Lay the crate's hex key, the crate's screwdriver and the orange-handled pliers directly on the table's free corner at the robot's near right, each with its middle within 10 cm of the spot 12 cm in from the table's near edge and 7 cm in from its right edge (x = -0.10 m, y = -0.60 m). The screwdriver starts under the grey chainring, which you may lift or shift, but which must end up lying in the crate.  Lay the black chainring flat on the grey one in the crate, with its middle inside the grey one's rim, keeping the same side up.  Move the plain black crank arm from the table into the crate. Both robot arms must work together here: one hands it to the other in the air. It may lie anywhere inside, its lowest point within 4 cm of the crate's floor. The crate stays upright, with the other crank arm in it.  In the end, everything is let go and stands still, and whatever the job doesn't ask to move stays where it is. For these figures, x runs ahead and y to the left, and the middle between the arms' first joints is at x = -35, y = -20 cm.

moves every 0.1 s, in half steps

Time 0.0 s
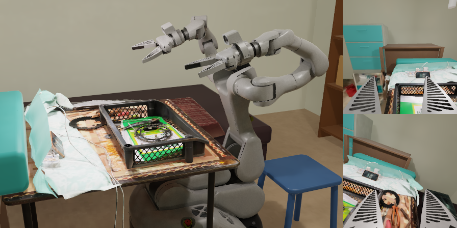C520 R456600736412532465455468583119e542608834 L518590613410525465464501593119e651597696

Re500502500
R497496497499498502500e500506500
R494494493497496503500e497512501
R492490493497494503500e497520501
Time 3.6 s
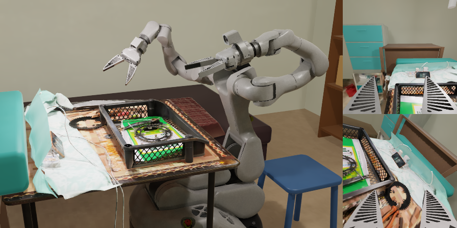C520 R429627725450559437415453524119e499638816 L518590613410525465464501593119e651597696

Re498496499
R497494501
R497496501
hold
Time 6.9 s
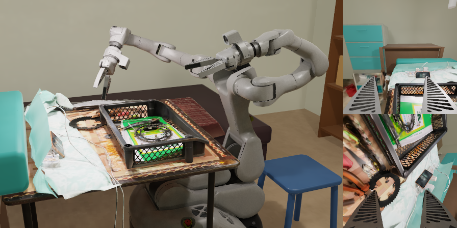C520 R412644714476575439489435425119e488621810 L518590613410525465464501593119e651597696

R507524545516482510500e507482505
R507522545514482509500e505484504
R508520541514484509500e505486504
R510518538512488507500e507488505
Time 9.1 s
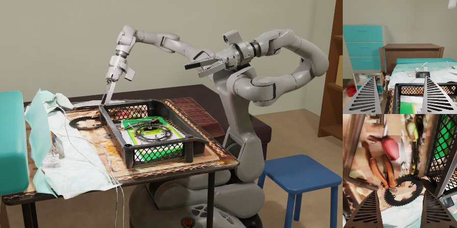C520 R415661726468585459536471411119e495607814 L518590613410525465464501593119e651597696

R507492511519474528500e529458513
R510492519520476527500e533462514
R513494524520478522500e534466517
R514494526517480519500e533472514
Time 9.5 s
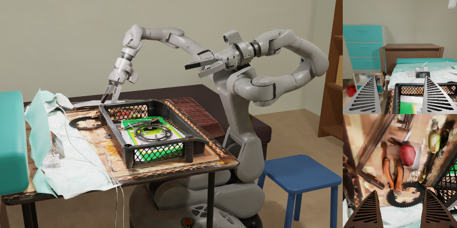C520 R418664731461585465553490416119e501601817 L518590613410525465464501593119e651597696

R511496528513484516500e531478515
R508492520509488510500e524484511
R504490512506492507500e513488505
R502498507e508496503
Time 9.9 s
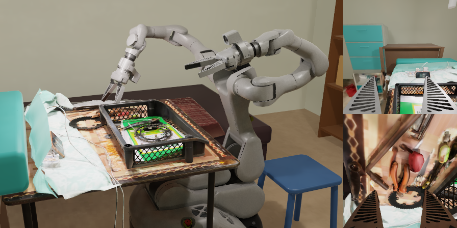C520 R419664735458585467559498420119e505599819 L518590613410525465464501593119e651597696

hold
hold
hold
hold
R500510500500500500460
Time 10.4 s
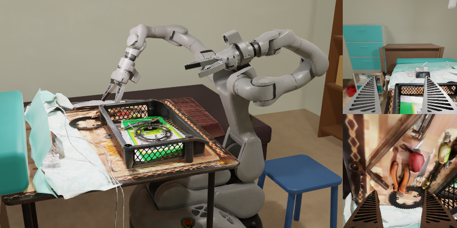C520 R419664735458585468560499420109e505599819 L518590613410525465464501593119e651597696

R500524500500500500460
R501530498500500500479
R499528497
R498530499
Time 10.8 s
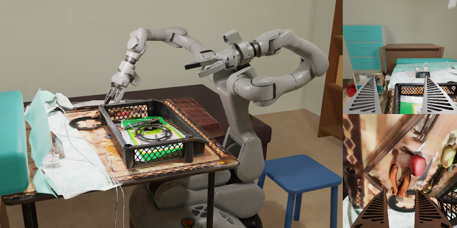C520 R419668735458585468560499420076e505602819 L518590613410525465464501593119e651597696

R498532499
R501532498
R500530500
R498522499
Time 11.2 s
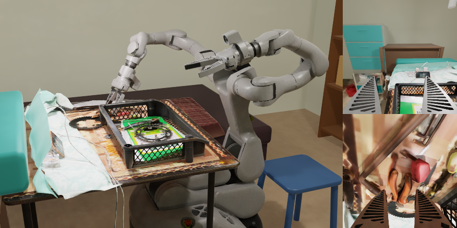C520 R419674735458585468560499420076e505605820 L518590613410525465464501593119e651597696

R498518499
R500514500
R500512500
R497510501
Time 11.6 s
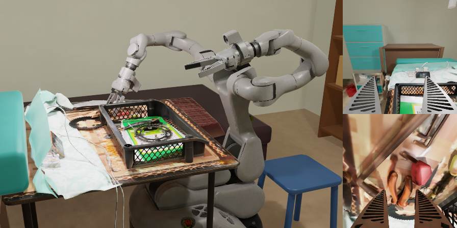C520 R419676734458585468560499420076e505606820 L518590613410525465464501593119e651597696

R497510501
R500506500
hold
R498502499500500500460
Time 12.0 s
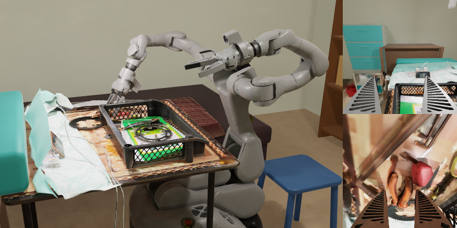C520 R419677735458585468560499420067e505607820 L518590613410525465464501593119e651597696

R498502499500500500460
R500502500500500500460
R500502500500500500460
R500502500500500500460
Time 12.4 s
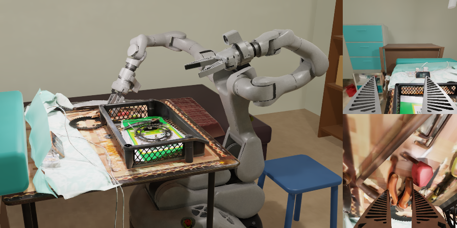C520 R419677735458585468560499420058e505607820 L518590613410525465464501593119e651597696

R500502500
R500492500
R500484500
R500474500
R500468500
R498466499
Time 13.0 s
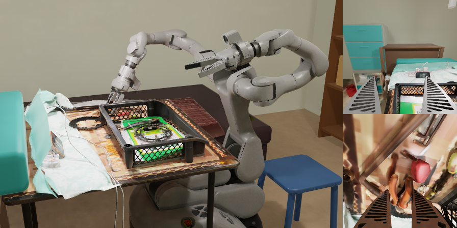C520 R419673735459585468560499420058e505604820 L518590613410525465464501593119e651597696

R498464499
R500464500
R500464500
R501474498
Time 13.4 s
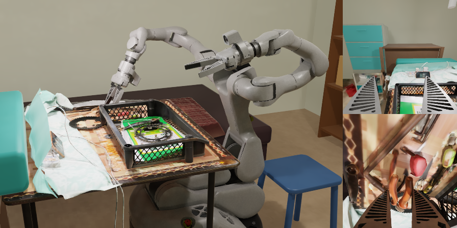C520 R419667735458585468560499420058e505600819 L518590613410525465464501593119e651597696

R501486498
R501494498
R499494497
R501494498
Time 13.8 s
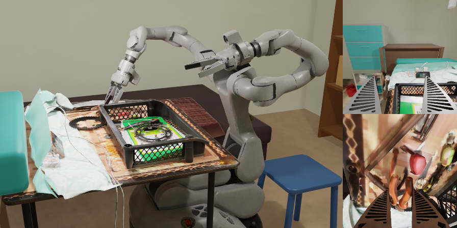C520 R419666735458585468560499420058e505600819 L518590613410525465464501593119e651597696

hold
hold
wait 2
R499498497e500500500
R499492487497502501490e500496500
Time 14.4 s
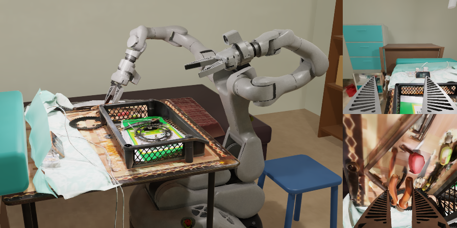C520 R419665734458585467560499420058e505599819 L518590613410525465464501593119e651597696

R495486473493504502490e501488498
R492476459489506502490e501480496
R489466449486510503490e500474494
R487460444484514503490e499468491
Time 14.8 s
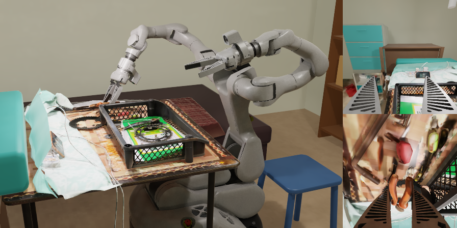C520 R418660725456581462556492417058e505595818 L518590613410525465464501593119e651597696

R485456441483516500490e499462487
R483456443483520500490e498456482
R480460446484526498490e499454480
R479464454482532496490e499452478
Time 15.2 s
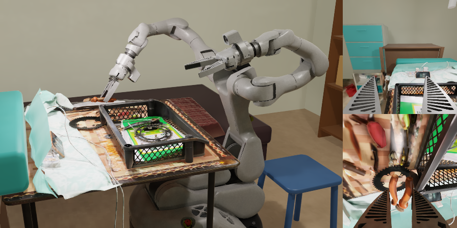C520 R416651712451577459542479412058e505587815 L518590613410525465464501593119e651597696

R476470468483536494490e501450475
R474480484486542493490e502446471
R474492501489548490490e504446467
R478506520492552486490e503446463
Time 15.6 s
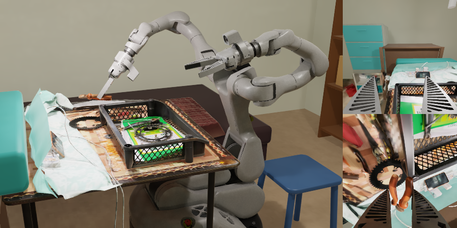C520 R412647709445576466511466406058e506577809 L518590613410525465464501593119e651597696

R485520541497556484490e504448461
R495534564500560483490e504448459
R508542582504564482490e506450455
R523548600509566480490e507452453
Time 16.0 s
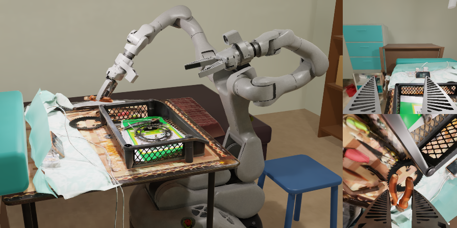C520 R413654723447584490465467412058e507567801 L518590613410525465464501593119e651597696

R542550611512568479490e507456451
R561550618514568480490e507460451
R580546625516568480490e509462452
R595538624520566480490e509466452
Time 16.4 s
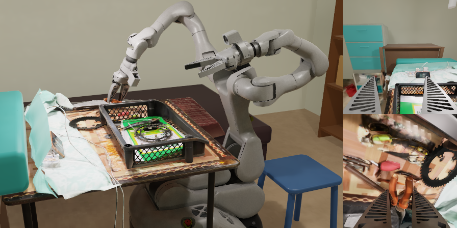C520 R428664746464591520424483437058e508559792 L518590613410525465464501593119e651597696

R608528618521564482490e507470451
R614520606521560482490e508474456
R617512594521556484490e507476458
R613504582520552486490e508480460
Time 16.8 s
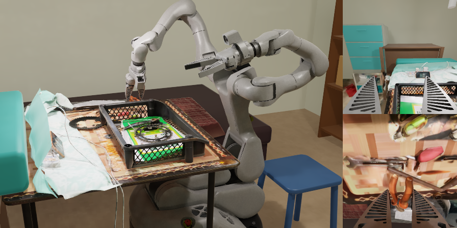C520 R451668765488590542404500473058e510554784 L518590613410525465464501593119e651597696

R607498569517546487490e506484466
R593494553517540489490e506488472
R577492539514532492490e505490476
R558492528511522493490e504492482
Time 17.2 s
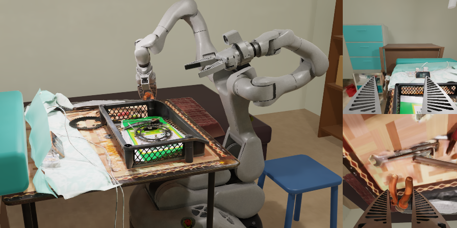C520 R469667774507586551400509499058e511552778 L518590613410525465464501593119e651597696

R534494517508512496490e503496491
R514498509504506500490e501498496
R504500506
hold
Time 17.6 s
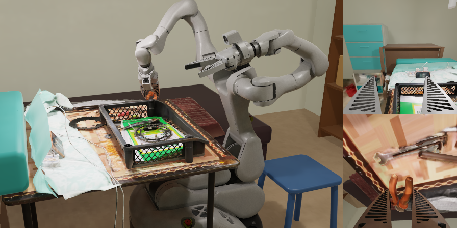C520 R472666776510585552401509503058e511551777 L518590613410525465464501593119e651597696

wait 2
R501512503
R499524502
R500530500
R500532500
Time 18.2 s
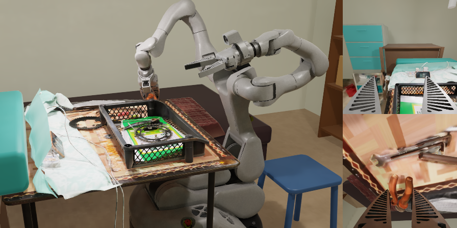C520 R472670776509585553400509503058e508553777 L518590613410525465464501593119e651597696

R503530499
R503520499
R502514501
R500514500
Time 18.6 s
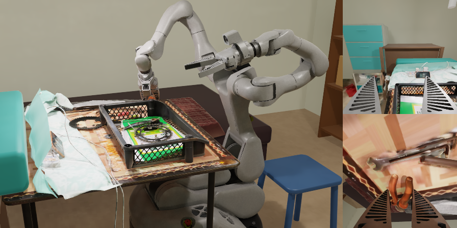C520 R472674776510585553400509503058e505554776 L518590613410525465464501593119e651597696

R501514498
R501514498
R502508501498500499516
R502502501498500499516
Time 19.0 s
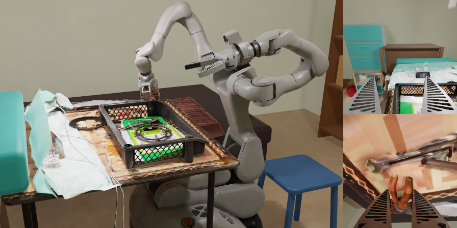C520 R472676776510585552401510503064e504555776 L518590613410525465464501593119e651597696

R500500500500500500515
hold
hold
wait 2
R500488500
